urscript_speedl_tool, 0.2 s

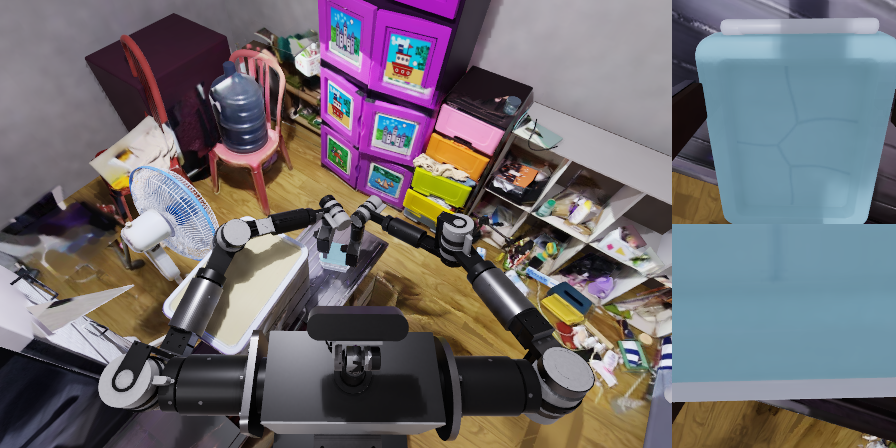R 89 1285 695, 0 100 0, 23 0 97, 59. L -15 1221 718, 0 100 0, 23 0 97, 74. Camera 1333, 1 83 56, 100 -1 0

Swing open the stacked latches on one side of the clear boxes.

speedl(in_tool([0.000, 0.000, 0.000, 0.00, 0.00, 0.00]), a=5) # right
rq_move(91) # right
speedl(in_tool([-0.016, -0.003, 0.059, 0.00, 0.00, 0.00]), a=5) # left
rq_move(0) # left
